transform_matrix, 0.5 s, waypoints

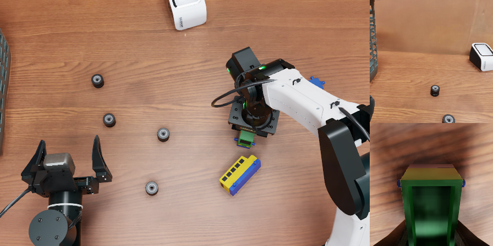R 321 -115 18, -2 -1 -100, -30 -95 2, 32. L 241 253 189, 100 3 -7, 4 -100 7, 97. Camera 24 60 916, 33 -3 -94, -4 -100 2
right matrix: 0.952 -0.305 -0.025 0.321 -0.305 -0.952 -0.013 -0.115 -0.020 0.020 -1.000 0.018; gripper: 0.032
left matrix: 0.063 0.037 0.997 0.241 0.072 -0.997 0.032 0.253 0.995 0.069 -0.066 0.189; gripper: 0.097

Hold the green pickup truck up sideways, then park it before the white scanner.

right matrix: 0.765 -0.644 -0.020 0.323 -0.644 -0.765 0.000 -0.114 -0.015 0.013 -1.000 0.029; gripper: 0.000
